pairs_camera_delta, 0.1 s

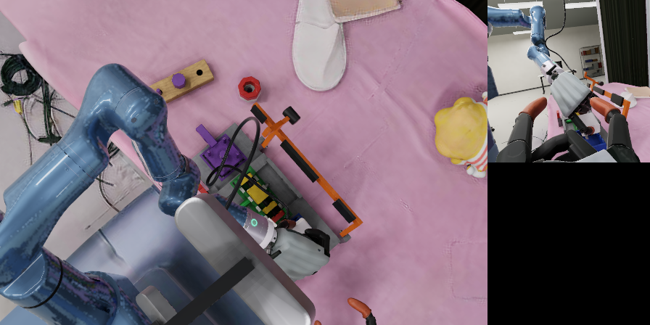R 154 255 1141, -51 -86 -2, 83 -50 25, 59, tips 29 92 127, 23 141 141, 4 69 73, -14 77 68, -33 79 67. L 107 139 1264, 26 -32 91, 65 75 8, 49, tips -17 89 124, -3 132 151, 7 71 81, 25 77 72, 45 80 77. Camera 1374, 0 -15 -99

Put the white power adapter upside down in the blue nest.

R: position x=+0 y=+0 z=+0 grip=+7 thumb thumb_x=+0 thumb_y=+0 thumb_z=+0 index index_x=+0 index_y=-1 index_z=+0 ring ring_x=+0 ring_y=+0 ring_z=+0 | L: position x=-1 y=+1 z=+2 rotation rx=+1.2 ry=+0.1 rz=+0.4 grip=-49 thumb thumb_x=+0 thumb_y=+0 thumb_z=+0 index index_x=+0 index_y=+0 index_z=+0 little little_x=+0 little_y=+0 little_z=+0
